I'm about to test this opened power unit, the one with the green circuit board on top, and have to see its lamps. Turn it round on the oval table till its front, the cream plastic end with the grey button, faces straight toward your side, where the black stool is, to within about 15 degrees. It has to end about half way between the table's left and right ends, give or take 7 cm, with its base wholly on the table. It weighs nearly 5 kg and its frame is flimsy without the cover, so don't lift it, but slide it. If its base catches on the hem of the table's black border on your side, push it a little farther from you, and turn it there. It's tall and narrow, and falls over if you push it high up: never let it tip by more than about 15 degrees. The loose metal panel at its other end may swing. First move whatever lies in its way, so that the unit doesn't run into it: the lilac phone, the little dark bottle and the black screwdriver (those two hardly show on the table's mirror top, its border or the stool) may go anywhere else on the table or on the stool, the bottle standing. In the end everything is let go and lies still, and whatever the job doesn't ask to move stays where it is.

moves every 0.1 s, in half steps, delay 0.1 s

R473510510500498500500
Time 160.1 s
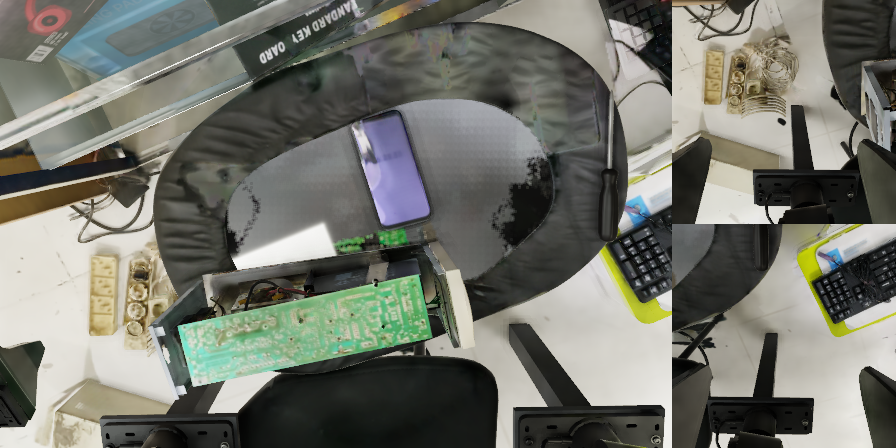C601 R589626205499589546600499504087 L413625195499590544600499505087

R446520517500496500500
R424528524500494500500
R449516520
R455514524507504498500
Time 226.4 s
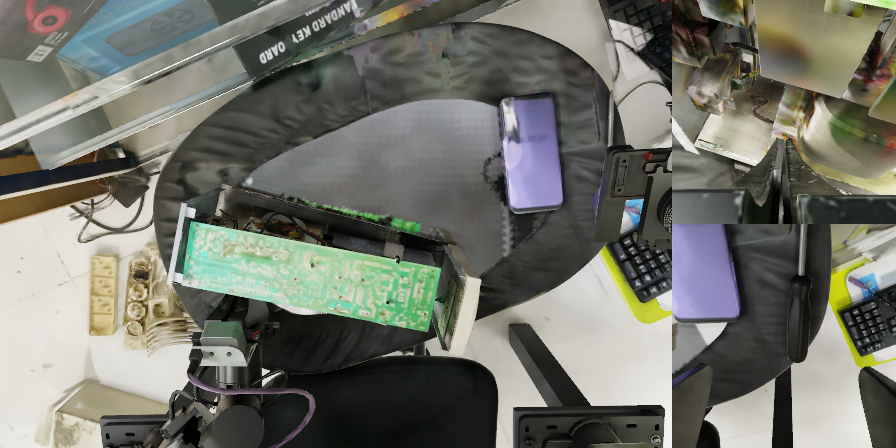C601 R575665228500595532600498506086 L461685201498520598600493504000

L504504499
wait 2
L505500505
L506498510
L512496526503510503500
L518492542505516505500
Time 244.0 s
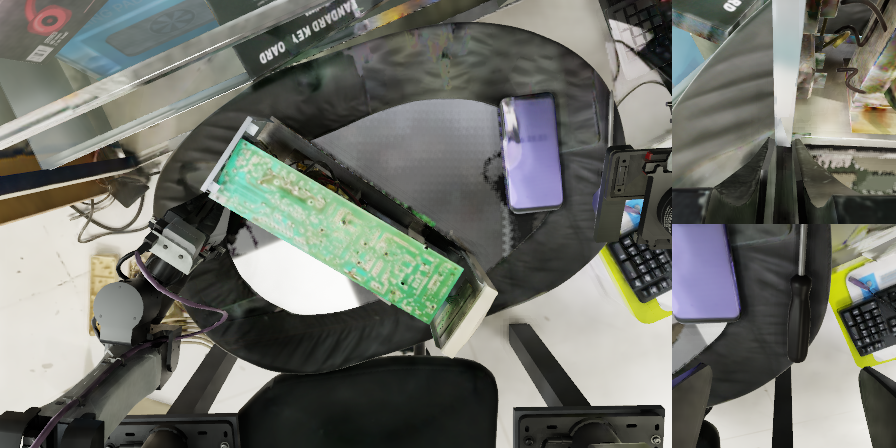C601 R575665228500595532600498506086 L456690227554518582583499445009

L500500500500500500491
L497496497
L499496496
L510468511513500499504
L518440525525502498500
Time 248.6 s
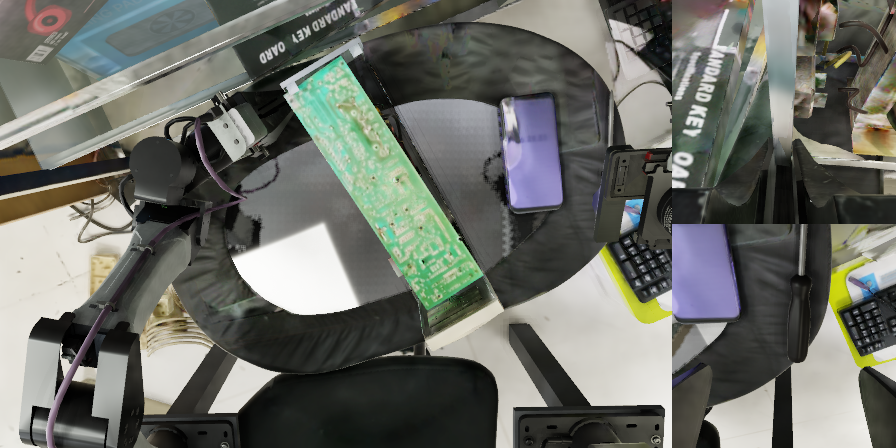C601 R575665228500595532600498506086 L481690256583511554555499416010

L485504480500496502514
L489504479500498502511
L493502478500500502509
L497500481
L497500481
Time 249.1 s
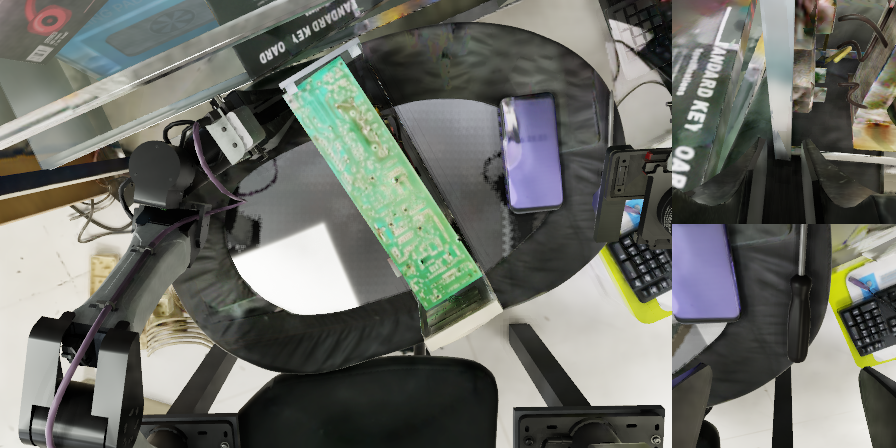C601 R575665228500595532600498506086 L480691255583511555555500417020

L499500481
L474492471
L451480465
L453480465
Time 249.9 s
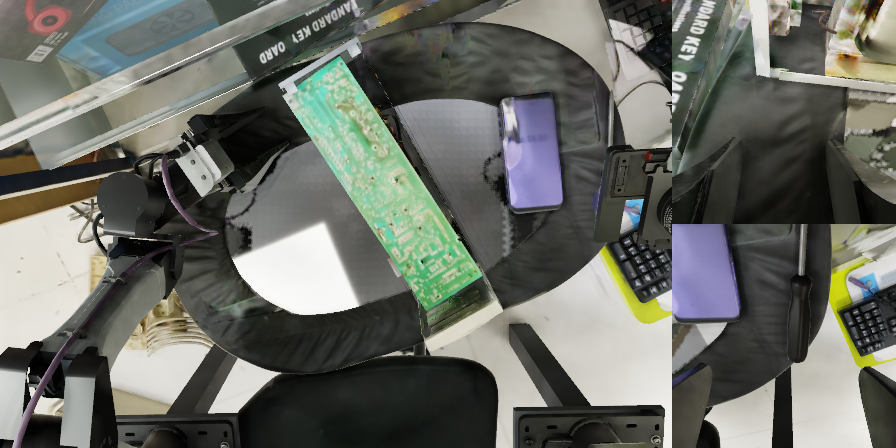C601 R575665228500595532600498506086 L470691243582515555556495417049

L523464444506506508500
L535468428502506509500
L530480446500504508500
L537496445496502509500
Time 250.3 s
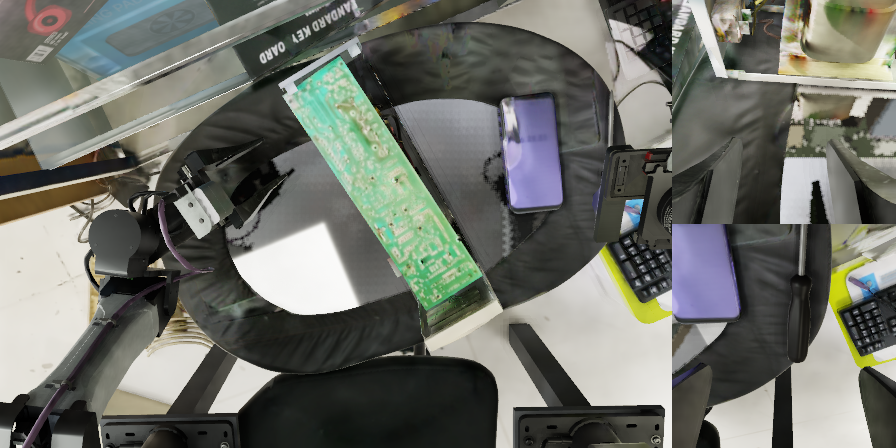C601 R575665228500595532600498506086 L472684233584515553553500415050

L537510443491498510500
L545514429489498512500
L536508449491496510500
L533506453493496511500
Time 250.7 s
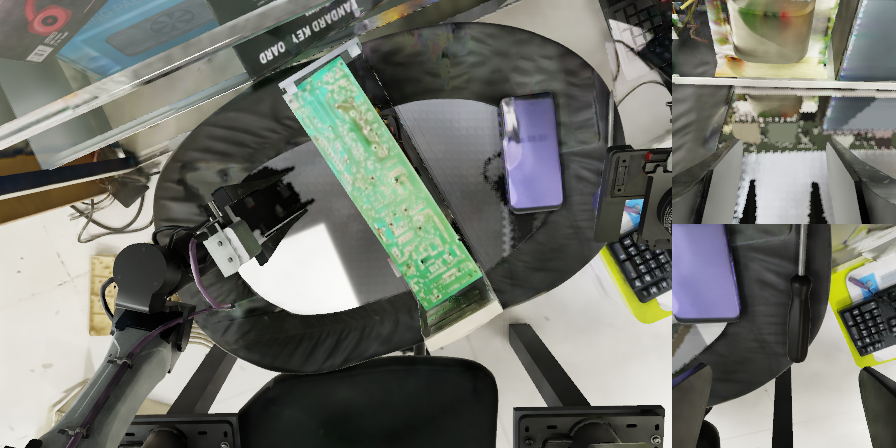C601 R575665228500595532600498506086 L479684222585519549550500413050

L531510450493494511500
L540514434491494512500
L534512449493496511500
L530508454493494511500
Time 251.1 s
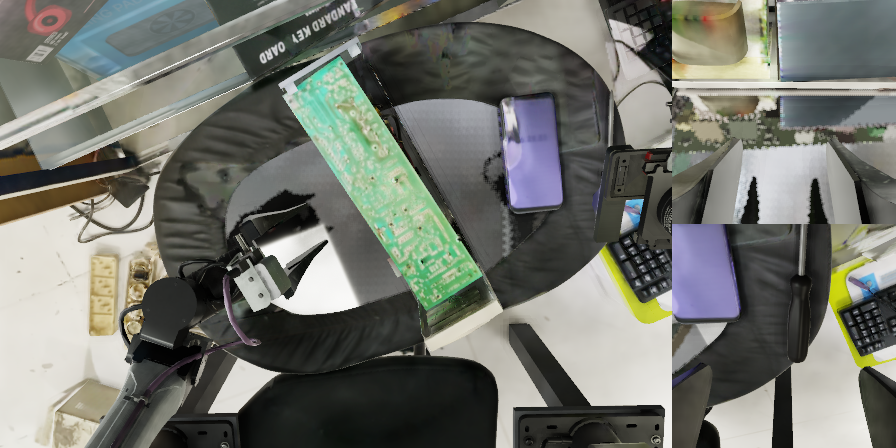C601 R575665228500595532600498506086 L486683212585524547548501412050

L529510452491492512500
L535512437490492514500
L530512448491494510500
L527516451489492510500
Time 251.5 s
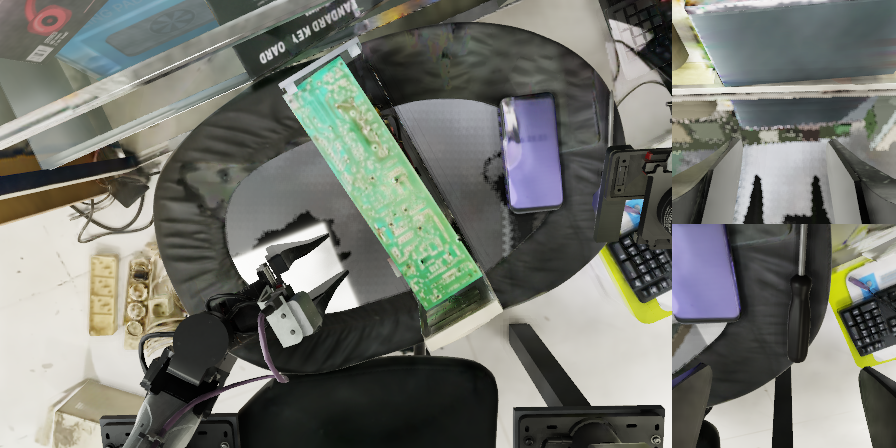C601 R575665228500595532600498506086 L493682202585528545546503411050

L527520449487490511500
L537516437487490511500
L526510453490492508500
L523514460490488508500
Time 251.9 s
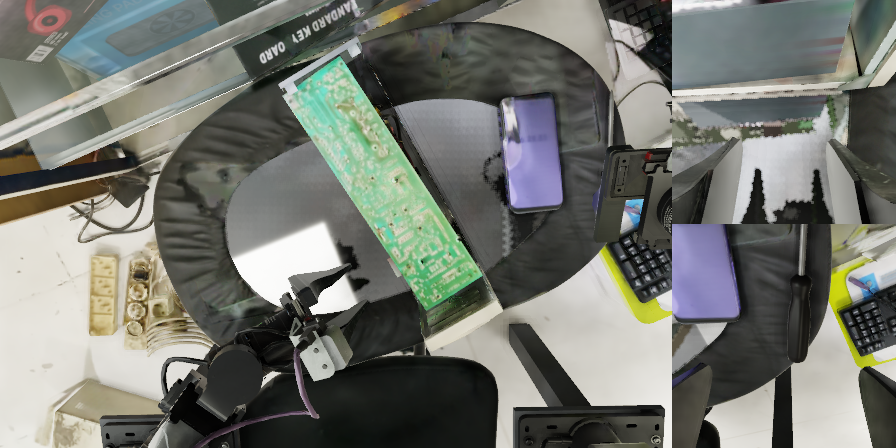C601 R575665228500595532600498506086 L500683192585532542544503410050

L522520464489486510500
L527520457489488510500
L521514466492490506500
L513510481493488504500
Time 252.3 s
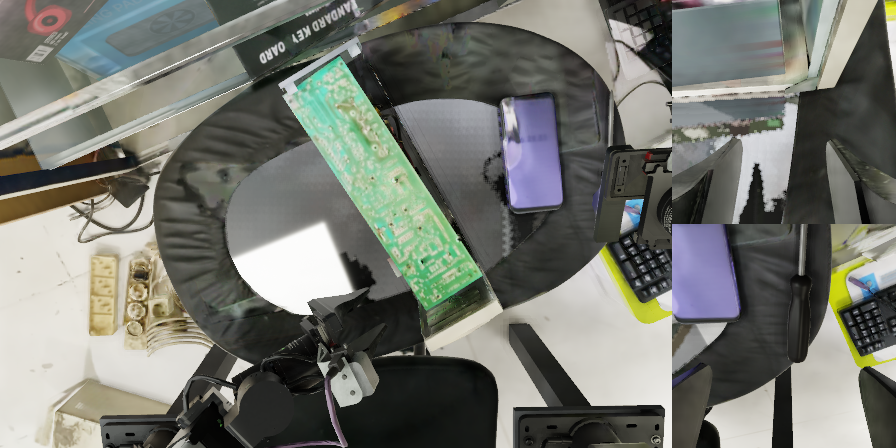C601 R575665228500595532600498506086 L505684184584536541543502410050

L510508486495488503500
L513508483495490503500
L514506485495490503500
L511506488495490503500
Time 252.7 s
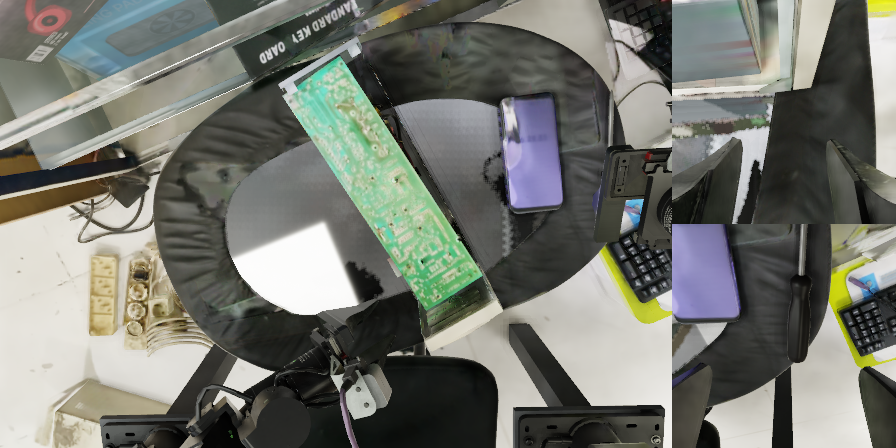C601 R575665228500595532600498506086 L508685181583538541544502410050

L510506492495490503500
L510504494496490501500
L512502495496492501500
L514500495496492499500
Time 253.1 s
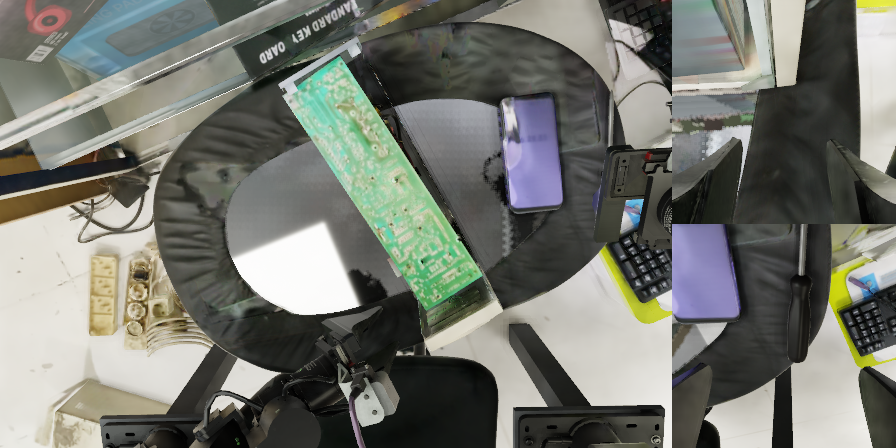C601 R575665228500595532600498506086 L509686178582539542545502411050

L510500501498492500500
L507500504498492500500
L506500508498492500500
L507500506498494500500
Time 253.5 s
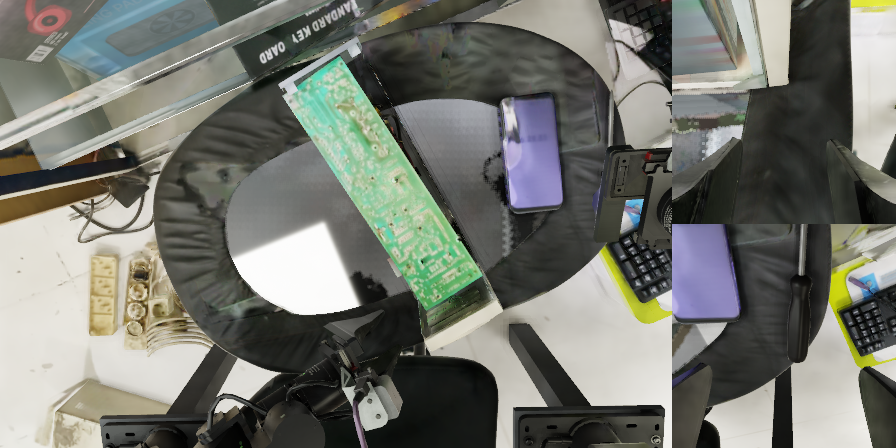C601 R575665228500595532600498506086 L510686177582540542545502411050

L507500506498494500500
L507498506498494500500
L507500506
L507498504
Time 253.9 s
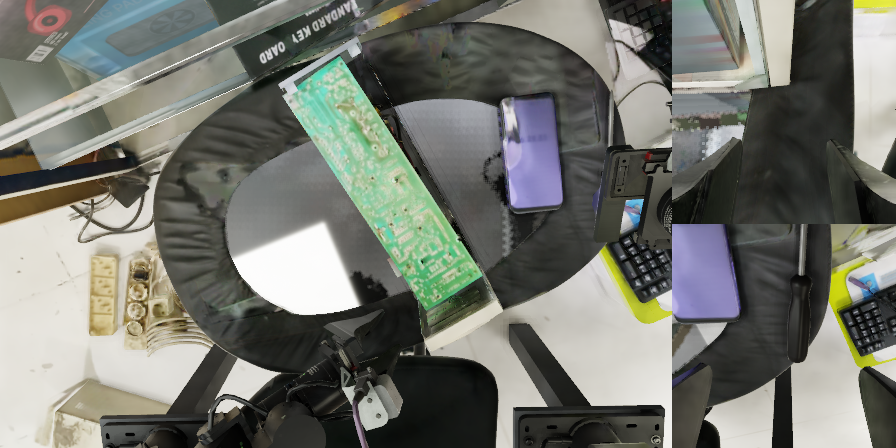C601 R575665228500595532600498506086 L510686177581540543547502412050

L505502503
L502504500
L498506500
hold
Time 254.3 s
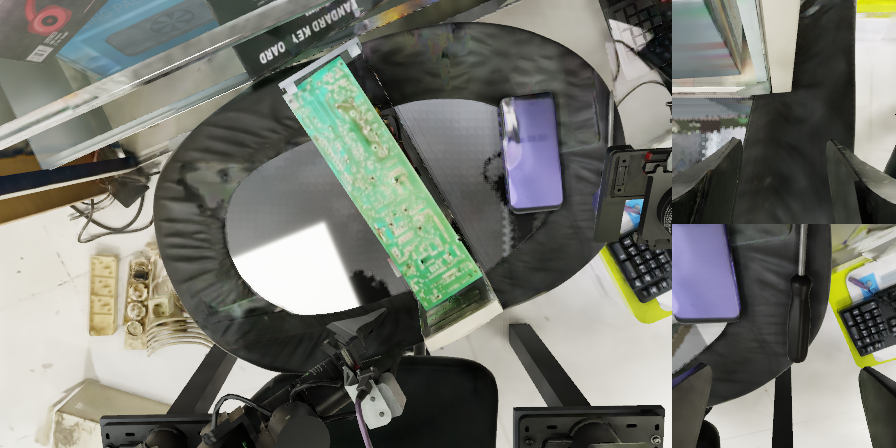C601 R575665228500595532600498506086 L510685178580540544548501412050

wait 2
L523502516498504500493
L547502533498506500493
L561500544498506500495
L560498540499508498500
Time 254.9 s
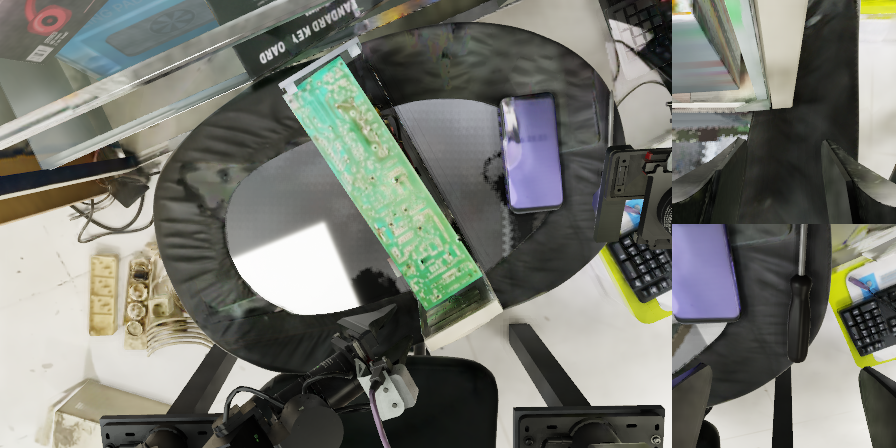C601 R575665228500595532600498506086 L515686181580541544547501412044

L548498531499506498500
L539502524
L521504514
L509502504
